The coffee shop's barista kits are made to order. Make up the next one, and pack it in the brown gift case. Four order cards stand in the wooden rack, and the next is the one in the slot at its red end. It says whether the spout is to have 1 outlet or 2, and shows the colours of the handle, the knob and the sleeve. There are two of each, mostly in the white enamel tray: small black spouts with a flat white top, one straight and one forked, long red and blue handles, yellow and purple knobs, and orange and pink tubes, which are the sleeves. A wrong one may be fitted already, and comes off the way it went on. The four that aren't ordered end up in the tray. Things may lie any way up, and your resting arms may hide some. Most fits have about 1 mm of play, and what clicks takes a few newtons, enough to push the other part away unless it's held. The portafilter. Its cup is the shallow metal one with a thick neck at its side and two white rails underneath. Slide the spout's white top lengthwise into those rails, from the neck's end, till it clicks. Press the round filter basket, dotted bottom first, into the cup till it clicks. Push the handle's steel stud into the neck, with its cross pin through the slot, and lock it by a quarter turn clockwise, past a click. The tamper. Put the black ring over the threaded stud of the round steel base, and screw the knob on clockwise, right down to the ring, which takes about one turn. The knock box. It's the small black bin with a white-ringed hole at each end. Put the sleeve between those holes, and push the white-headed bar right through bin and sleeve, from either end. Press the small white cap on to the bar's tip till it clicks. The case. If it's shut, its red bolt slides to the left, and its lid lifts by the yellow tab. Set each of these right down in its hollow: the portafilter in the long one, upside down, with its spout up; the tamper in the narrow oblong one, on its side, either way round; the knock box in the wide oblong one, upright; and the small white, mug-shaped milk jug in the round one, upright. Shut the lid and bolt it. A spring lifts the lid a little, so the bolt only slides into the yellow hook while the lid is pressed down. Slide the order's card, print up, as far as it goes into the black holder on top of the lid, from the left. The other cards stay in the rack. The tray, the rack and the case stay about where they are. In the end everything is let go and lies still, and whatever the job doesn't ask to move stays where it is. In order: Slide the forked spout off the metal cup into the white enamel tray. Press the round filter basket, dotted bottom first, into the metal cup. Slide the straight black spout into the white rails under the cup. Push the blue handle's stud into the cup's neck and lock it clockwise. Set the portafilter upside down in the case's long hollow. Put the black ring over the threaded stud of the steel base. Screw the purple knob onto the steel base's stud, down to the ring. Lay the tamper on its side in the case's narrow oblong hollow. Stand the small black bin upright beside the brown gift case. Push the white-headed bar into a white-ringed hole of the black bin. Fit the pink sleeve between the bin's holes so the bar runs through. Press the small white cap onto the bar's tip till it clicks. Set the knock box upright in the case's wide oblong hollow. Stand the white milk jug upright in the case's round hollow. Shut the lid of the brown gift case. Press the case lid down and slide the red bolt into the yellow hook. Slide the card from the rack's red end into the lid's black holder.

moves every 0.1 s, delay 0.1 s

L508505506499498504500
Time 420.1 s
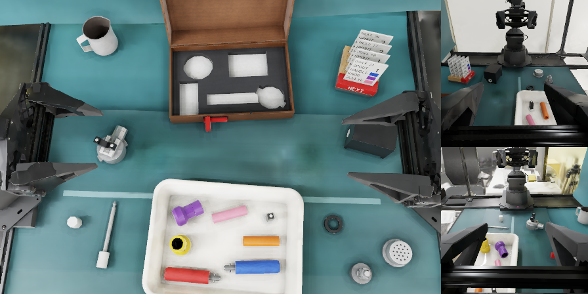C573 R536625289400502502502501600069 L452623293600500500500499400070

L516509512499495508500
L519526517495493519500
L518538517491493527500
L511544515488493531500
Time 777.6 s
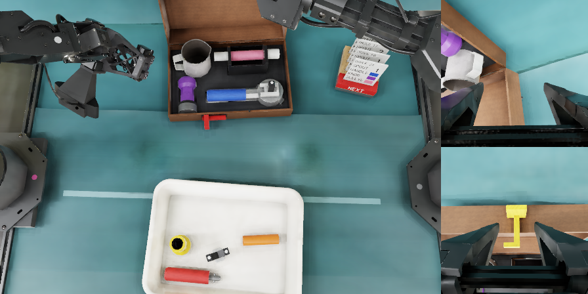C573 R498636378497571570600501503042 L449672354525587543414499550069

hold
hold
hold
hold
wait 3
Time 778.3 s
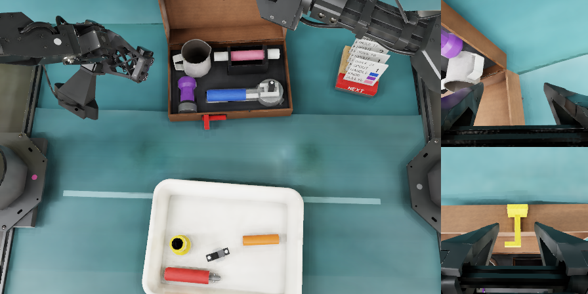C573 R498637378497571570600501504042 L449672354525587543414499551069

R505510508500502497500
R510520516499503496500
R507524521499502497500
R503522524500501499500
R500515520500500501500
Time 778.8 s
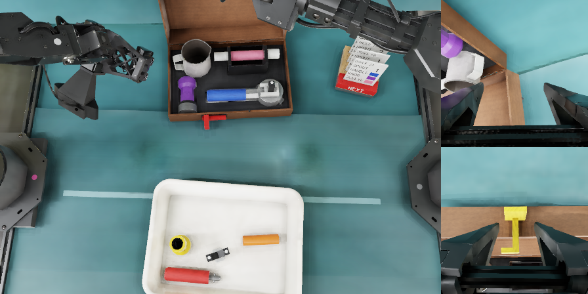C573 R498642382499571570600498503042 L449672354525587543414499551069

R498509514501499502500
R498504508
R499503506
R501503505
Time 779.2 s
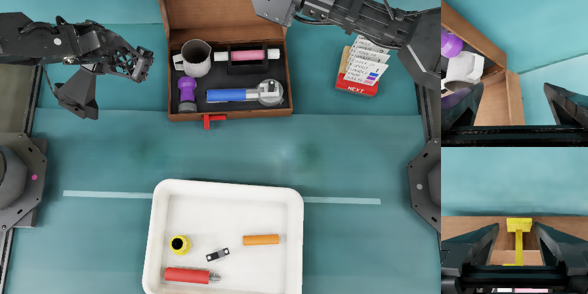C573 R497644385497570571600500505042 L449672354525587543414499551069

R502503504
R502500504
R502499504
R502499504500501501495
R502500504500501501495
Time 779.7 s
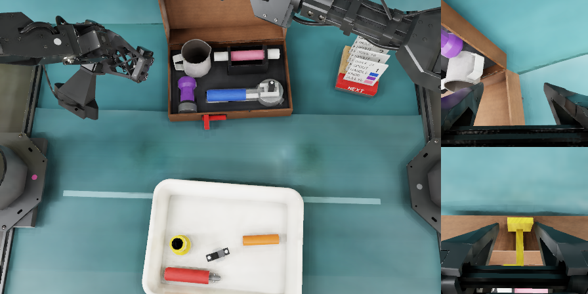C573 R497645385497571571600499505040 L449672354525587543414499551069

R502499504500501501495
R501499502500500500495
R500499501500500500495
R499500499500500500495
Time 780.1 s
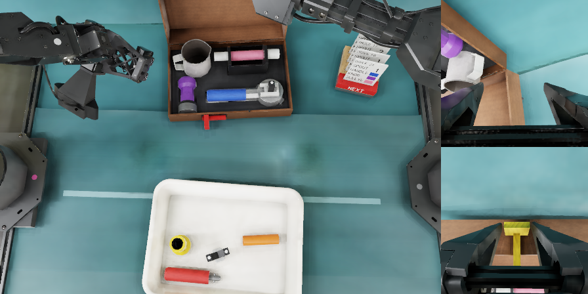C573 R497645386497570571600500504033 L449672354525587543414499551069

R499500499500500500495
R499500499500500500495
R500500500500500500495
R499500499500500500495
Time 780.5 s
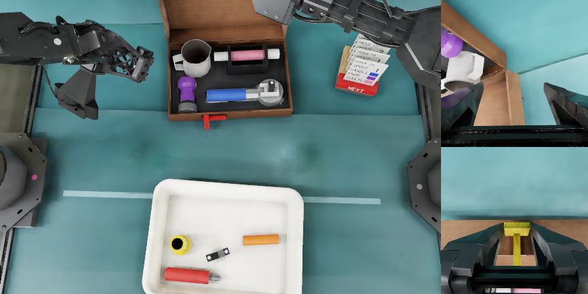C573 R498645386498570571600500504028 L449672354525587543414499551069

R499501499500500500495
R500501500500500500495
R499500500500499500508
hold
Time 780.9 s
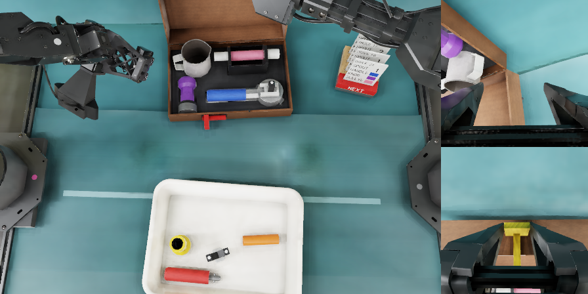C573 R498645386498571571600500504028 L449672354525587543414499551069

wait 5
R498496489500498500500
R495492478500496500500
R496491466500496500500
R496490455499497500500
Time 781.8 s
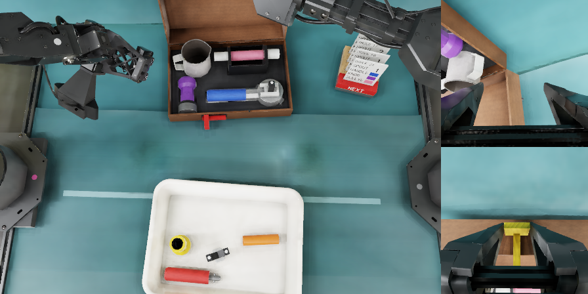C573 R498644384497570571600499506028 L449672354525587543414499551069

R497493451
R497496449
R498500449499498499500
R498502449
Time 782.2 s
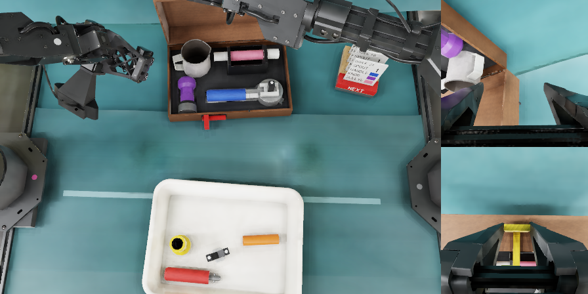C573 R498643371497571571600499506028 L449672354525587543414499551069

R499506450
R499508450
R500511452
R500513454500498499500
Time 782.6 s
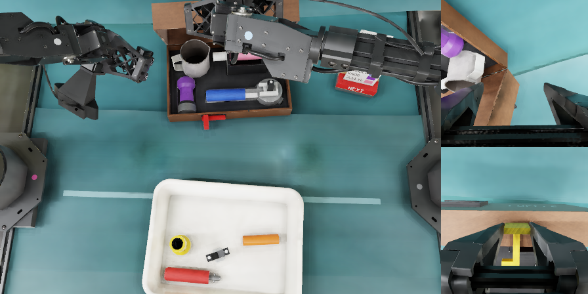C573 R498646357497571570600498506028 L449672354525587543414499551069

R501515456
R502517458
R503519461500499498500
R504522461 L501499502
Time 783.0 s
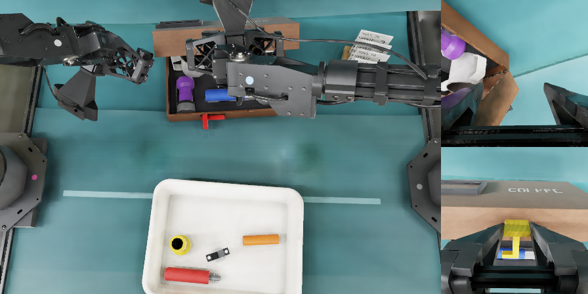C573 R499651346497570571600498506028 L449673353524587543414498552069

R503528456500498497500 L501497503
R503533455500498496500 L501497503
R503537460504497496500 L501498502
R504541461506497495500 L501498502
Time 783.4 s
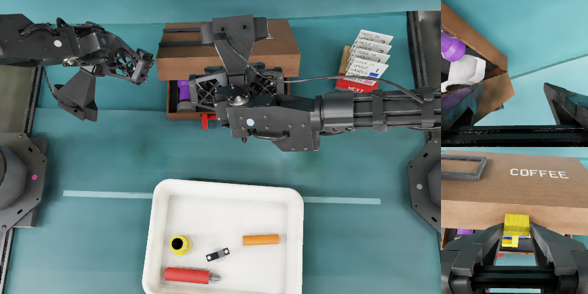C573 R499661333497570571600497507028 L449673353525587543414499551069

R505542468511498495500 L501498502
R505540474515498496500 L501498501
R504533482517499499500
R504527487518500500500
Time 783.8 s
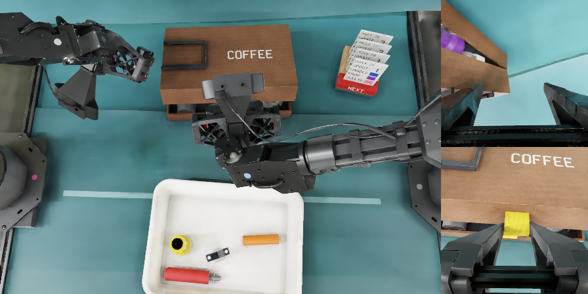C573 R499675326498560580600494507028 L449672354525587543414499551069

R504519492516501502500
R503514495515501502500
R503512496512500501500
R504513496511500500500
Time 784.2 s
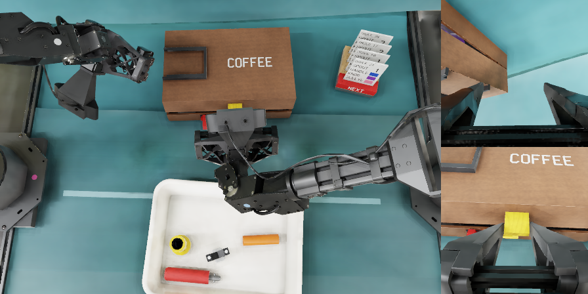C573 R499681324497546589600497505028 L449672354525587543414499551069

R503505498510500502500
R503496500509501503500
R503495501506501502500
R503498500504500500500
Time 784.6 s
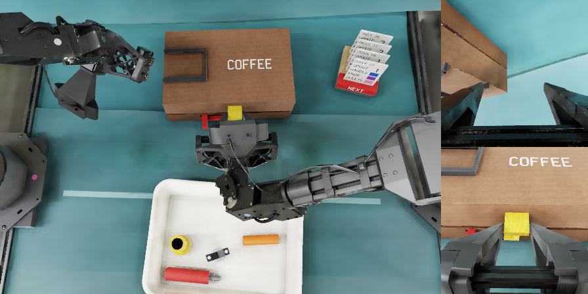C573 R499681324496540592600500504028 L449672354525587543414499551069

R503499500503500500500
R503499500503500499500
R503499500503500499500
R503499500503500499500
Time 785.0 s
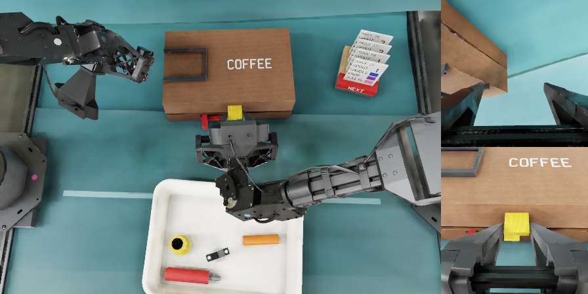C573 R499681324496539592600501504028 L449672354525587543414499551069

R503499500
R503499499
R503501499
R503501499
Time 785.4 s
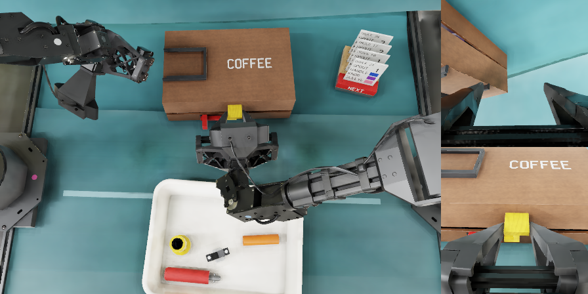C573 R499681325496537593600501505028 L449672354525587543414499551069

R502501499
R502501500
R502501500
R502501500
hold
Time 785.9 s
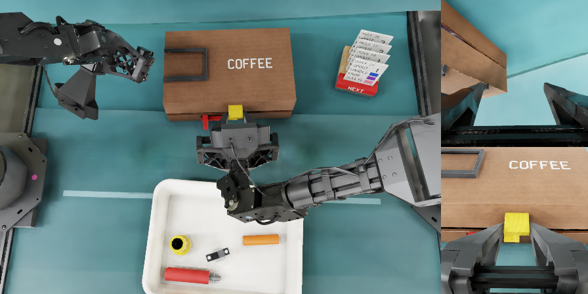C573 R500681324496537593600500504028 L449672354525587543414499551069

hold
hold
R500500500500500500514
R500500500500500500514
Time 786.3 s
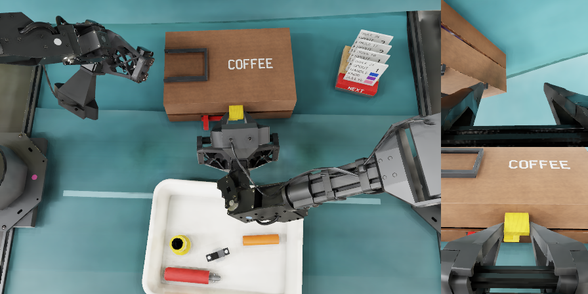C573 R500681324497537593600500504033 L449672354525587543414499551069

R499499500500499500509
hold
R493494487500497502500
R488490473500494503500
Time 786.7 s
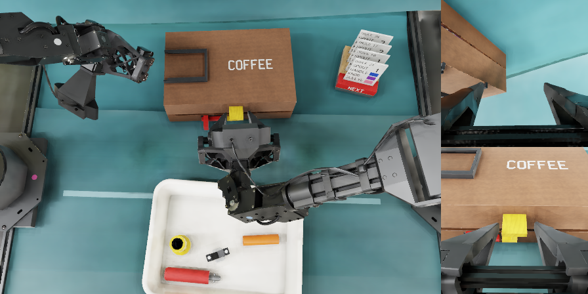C573 R500681324497537593600499504042 L449672354525587543414499551069

R489485462499494503500
R493481459499497504500
R501481474500502502500
R507483490500506501500
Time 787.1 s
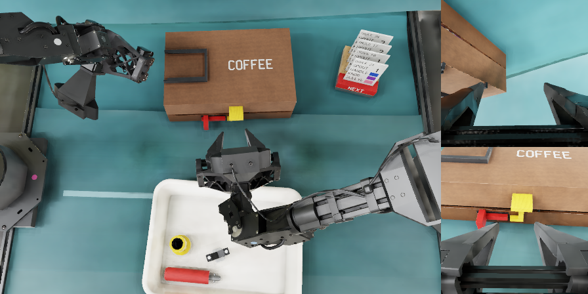C573 R499679311492537593600499508042 L449672354525587543414499551069

R505487499500505501500
R500489502499503502500
R498473528497509509500
R498456556495517515500
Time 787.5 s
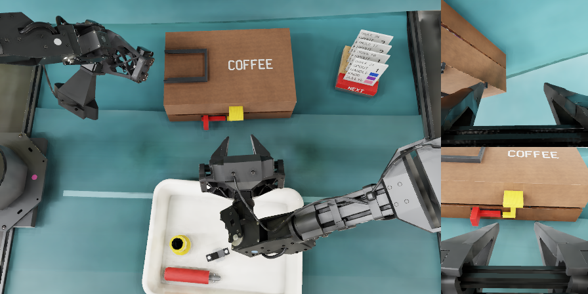C573 R501677312497537593600499503042 L449672354525587543414499551069

R510450573488526515500
R523454575481531513500
R529457565477530513500
R531457557475528515500
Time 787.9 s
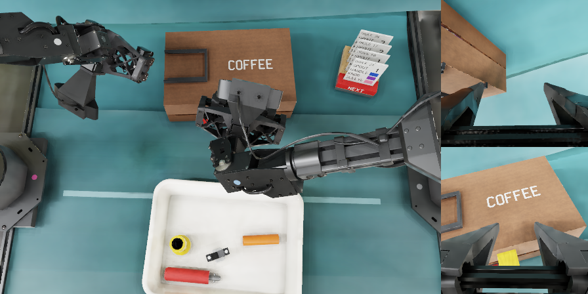C573 R508664336522555581595509469042 L449672354525587543414499551069

R529469540474523514500
R527482526473519512500
R519501507473516514460 L520478499502503495500
R512513496473516517460 L541455497505505489500
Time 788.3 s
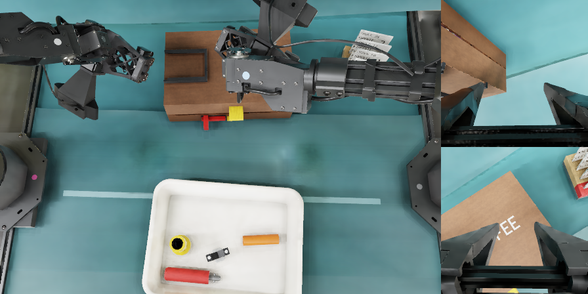C573 R519660346532580551581504442028 L450671354526586544414500551069

R503517489475518521473 L553458476500504494500
R497519487476520523492 L554472456494503502500
R492521482478522522500 L544495444490493509500
R489525478479522520500 L533511443489484511500
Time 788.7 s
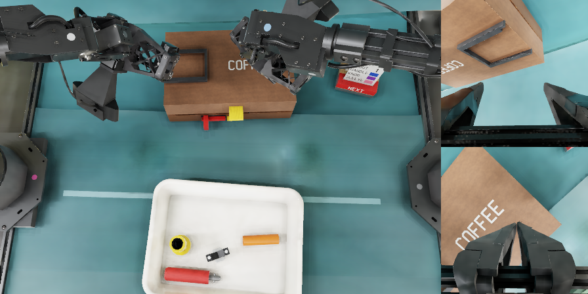C573 R518669340519597518565501424000 L468659342528587540414504551069

R482517480484516518500 L521527447492479512500
R476508485490511518500 L513536452495477512500
R482500493495507512500 L512543454499479509460
R490496499498504507500 L515545454502482505460
